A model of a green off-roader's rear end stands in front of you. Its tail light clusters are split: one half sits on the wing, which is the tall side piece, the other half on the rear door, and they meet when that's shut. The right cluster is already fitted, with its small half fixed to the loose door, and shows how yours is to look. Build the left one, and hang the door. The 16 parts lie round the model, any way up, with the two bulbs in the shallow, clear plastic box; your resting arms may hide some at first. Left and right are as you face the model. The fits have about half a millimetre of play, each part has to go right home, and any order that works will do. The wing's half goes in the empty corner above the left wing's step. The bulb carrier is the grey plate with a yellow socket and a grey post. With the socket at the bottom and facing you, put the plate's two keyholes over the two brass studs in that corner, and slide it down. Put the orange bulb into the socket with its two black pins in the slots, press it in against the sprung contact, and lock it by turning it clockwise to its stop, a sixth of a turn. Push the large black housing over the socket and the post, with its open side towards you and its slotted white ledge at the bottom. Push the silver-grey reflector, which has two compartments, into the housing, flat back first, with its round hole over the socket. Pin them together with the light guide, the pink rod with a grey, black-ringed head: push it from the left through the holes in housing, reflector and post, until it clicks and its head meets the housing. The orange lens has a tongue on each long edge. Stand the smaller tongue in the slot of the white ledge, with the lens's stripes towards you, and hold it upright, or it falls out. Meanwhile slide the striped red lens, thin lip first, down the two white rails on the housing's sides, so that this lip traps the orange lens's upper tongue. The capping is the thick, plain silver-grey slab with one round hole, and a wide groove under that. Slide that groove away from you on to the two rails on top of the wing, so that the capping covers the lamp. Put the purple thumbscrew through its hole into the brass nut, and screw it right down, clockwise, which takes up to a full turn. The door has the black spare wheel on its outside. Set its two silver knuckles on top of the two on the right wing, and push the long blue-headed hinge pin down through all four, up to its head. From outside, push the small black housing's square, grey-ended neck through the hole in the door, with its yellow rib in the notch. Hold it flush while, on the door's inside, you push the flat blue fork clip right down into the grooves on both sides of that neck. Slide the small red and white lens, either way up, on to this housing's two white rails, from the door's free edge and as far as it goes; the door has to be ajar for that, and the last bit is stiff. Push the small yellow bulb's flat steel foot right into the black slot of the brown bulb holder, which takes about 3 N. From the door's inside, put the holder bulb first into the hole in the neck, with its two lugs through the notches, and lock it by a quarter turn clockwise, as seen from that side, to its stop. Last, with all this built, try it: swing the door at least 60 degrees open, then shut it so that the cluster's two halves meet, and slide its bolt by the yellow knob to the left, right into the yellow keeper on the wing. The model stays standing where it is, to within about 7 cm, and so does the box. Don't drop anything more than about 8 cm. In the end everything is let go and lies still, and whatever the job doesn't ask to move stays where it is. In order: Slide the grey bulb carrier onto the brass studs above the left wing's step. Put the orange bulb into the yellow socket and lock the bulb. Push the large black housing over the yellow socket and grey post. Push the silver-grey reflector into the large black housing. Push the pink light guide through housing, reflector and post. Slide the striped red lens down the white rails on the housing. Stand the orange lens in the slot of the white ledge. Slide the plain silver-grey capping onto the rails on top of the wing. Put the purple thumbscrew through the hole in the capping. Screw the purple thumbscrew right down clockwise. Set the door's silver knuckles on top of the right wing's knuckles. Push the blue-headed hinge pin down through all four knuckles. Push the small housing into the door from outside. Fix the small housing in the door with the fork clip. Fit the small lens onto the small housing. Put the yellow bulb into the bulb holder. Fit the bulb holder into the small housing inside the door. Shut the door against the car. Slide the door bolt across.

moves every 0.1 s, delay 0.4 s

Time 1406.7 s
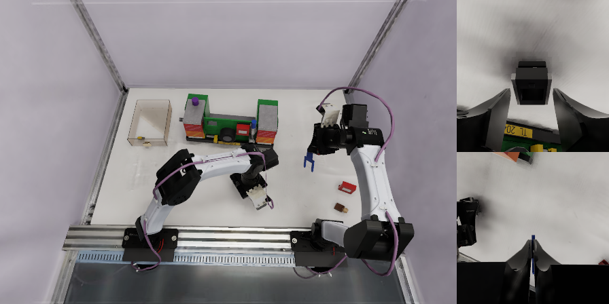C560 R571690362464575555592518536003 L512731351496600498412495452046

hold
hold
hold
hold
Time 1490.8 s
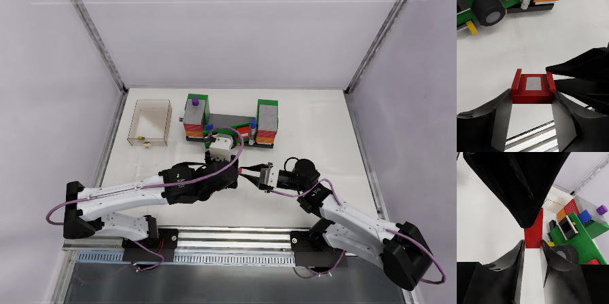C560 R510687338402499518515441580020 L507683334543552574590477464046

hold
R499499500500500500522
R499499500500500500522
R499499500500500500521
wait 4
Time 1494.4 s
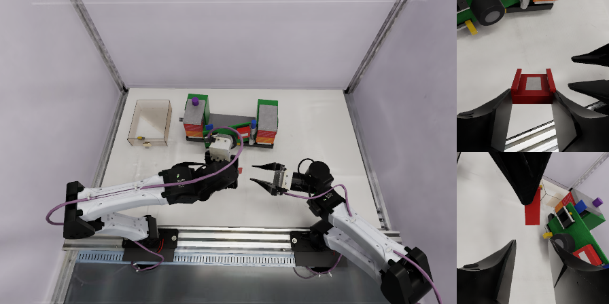C560 R520687337402499518515441580041 L507684335542553573591475465047

L507493521489498470490
L508489521490499469490
L506486521492500468490
L504483522493501467490
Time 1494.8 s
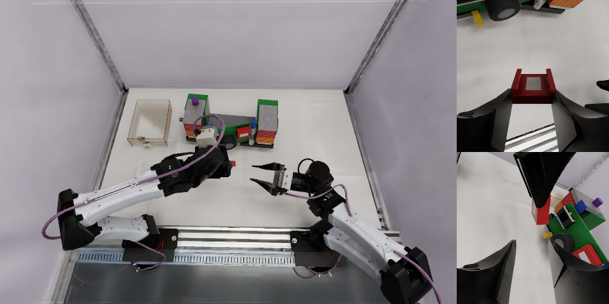C560 R520687337402499518515441580041 L501688344543557570588455482047

L500479522495501467490
L498476523496502466490
L495472521499503466490
L492470521500505466490
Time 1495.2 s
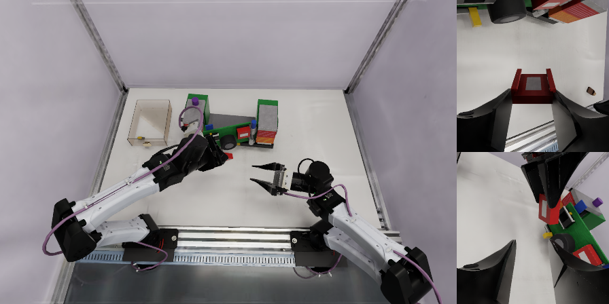C560 R520687337402499518515441580041 L498689353550553568575434496047

L487468519503506467490
L485465517505507467490
L484465513507508470490
L484465509508510473490
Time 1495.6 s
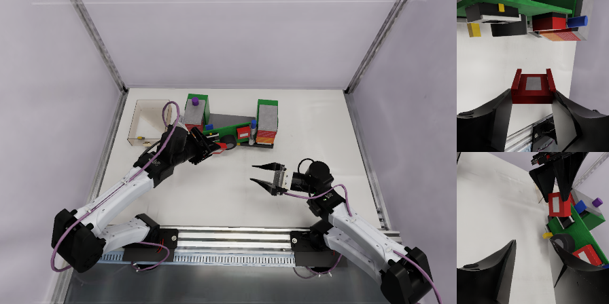C560 R519687337402499518516441579041 L492687360557545569558419506047

L484466507509511477490
L483470506509511480490
L481477504508512483490
L480482503508512485490
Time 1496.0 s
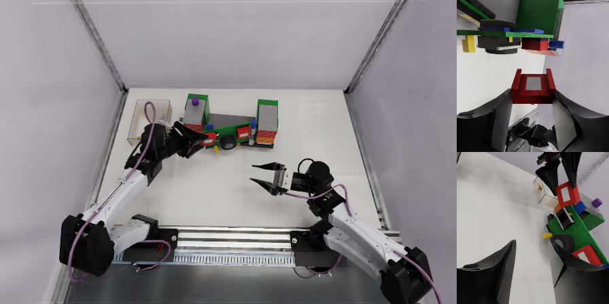C560 R519686337402499518516441579041 L481682369564528571531405510047

L477487501508512486490
L476490499509512488490
L472498495509512490490
L470503493509513492490
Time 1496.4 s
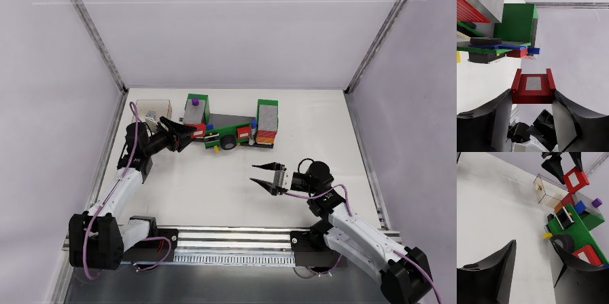C560 R519686337402499518516441579041 L472677373569514571513401506047

L480502491509512495490
L485511489508512497490
L489518488509511498490
L488525489508510499490
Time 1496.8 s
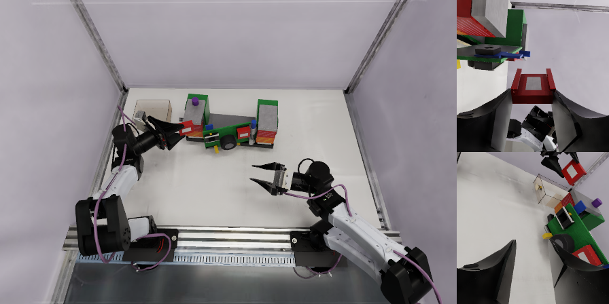C560 R519686337402499518516441579041 L460679375571503570501400503047

L492533491506508500490
L500533490508507502490
L507529489509507503490
L513529490508506502490
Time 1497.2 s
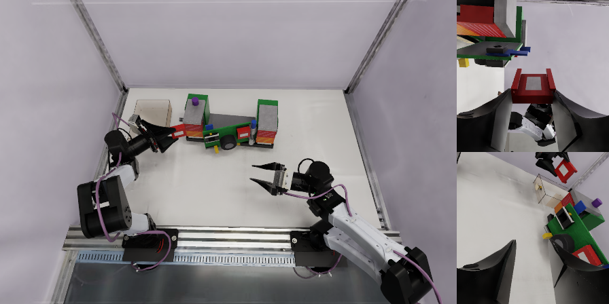C560 R519686337402499518516441579041 L454686374575499566496400502047

L518523492508505502490
L520516493508504503490
L521507497508503503490
L518500502508501502490
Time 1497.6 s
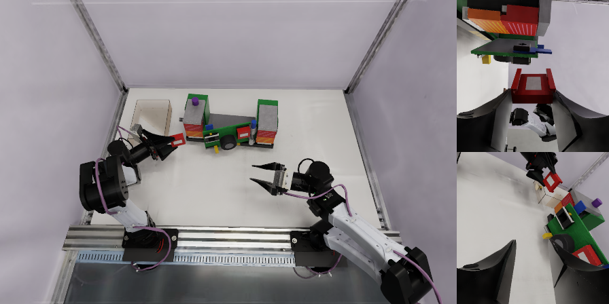C560 R519686337402499518516441579041 L453697373576498565495400503047

L517498505507500502490
L512500505505500501490
L509500505503499501490
L508500505503499501490
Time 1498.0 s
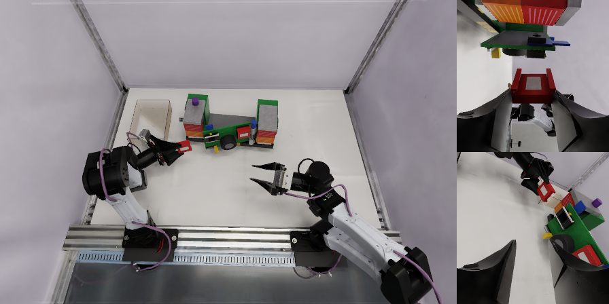C560 R519686337402499518516441579041 L459702370579496561496400500047

L509501504
L511501503
L510500504
L510500504
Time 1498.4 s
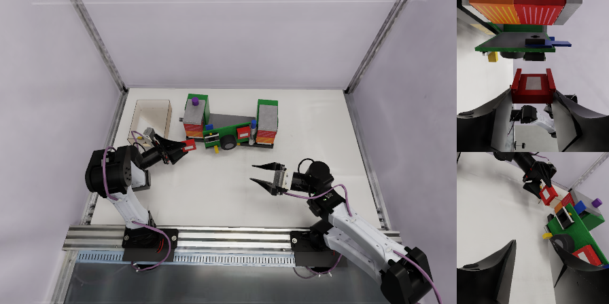C560 R519686337402499518516441579041 L462702371579496561496400498047

L507501503
L504501503
L502501503
L501501502
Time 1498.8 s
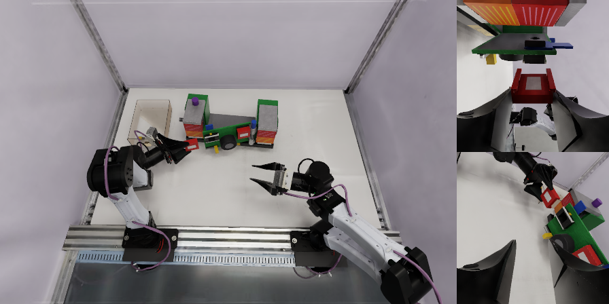C560 R519686337402499518516441579041 L466702372579496562496400498047

L502501501
L502501501
L502501501
hold
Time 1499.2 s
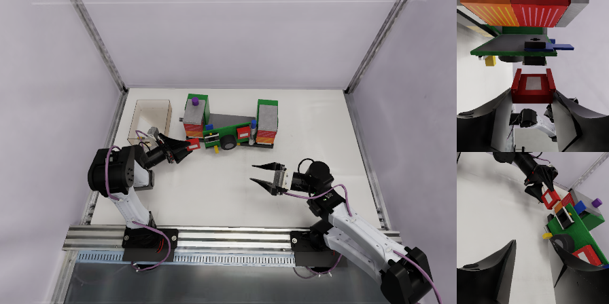C560 R519686337402499518516441579041 L466702372578496562496400498047

L501498501503501501490
L500497502503501501490
L500497501
L500498501
hold
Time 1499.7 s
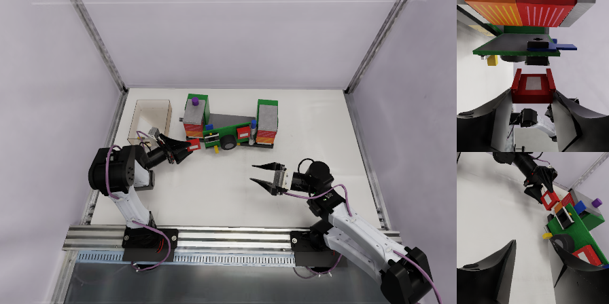C560 R519686337402499518516441579041 L467703372579496562496400498047

hold
hold
L502500500
L504500501
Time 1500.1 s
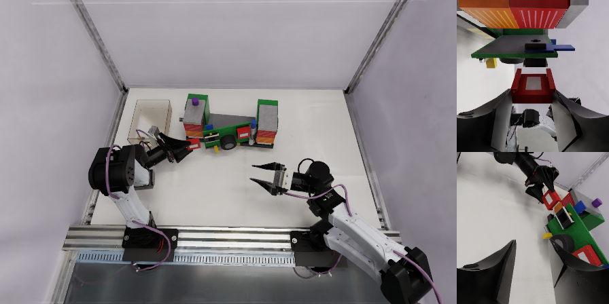C560 R519686337402499518516441579041 L467702373579495562497400496047

L507501501
L508501502
L508502503500500499490
L506501505
L503500505
L501498503
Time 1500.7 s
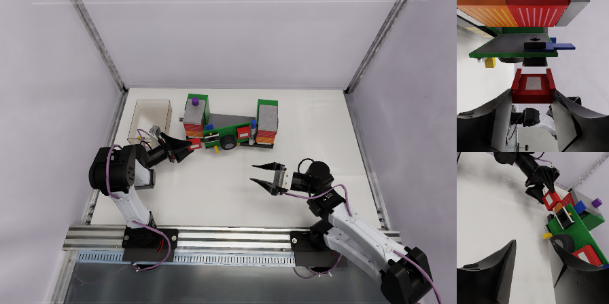C560 R519686337402499518516441579041 L468702372580495560497400496047

L500497502
L499498502
L500498502
L500498502
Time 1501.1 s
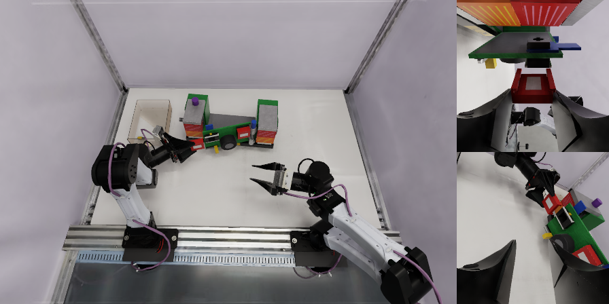C560 R519686337402499518516441579041 L470703373580495559497400496047

L500498501
L500499501
hold
hold
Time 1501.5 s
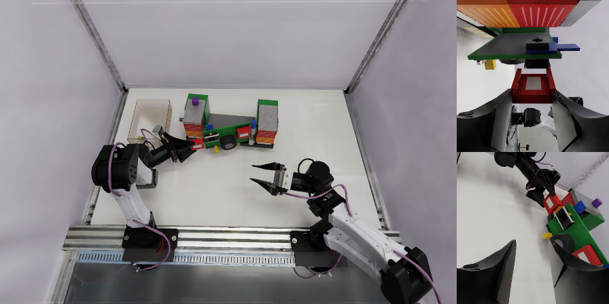C560 R519686337402499518516441579041 L470703373580495560497400495047

hold
hold
L500497500502501500490
L499495502503501500490
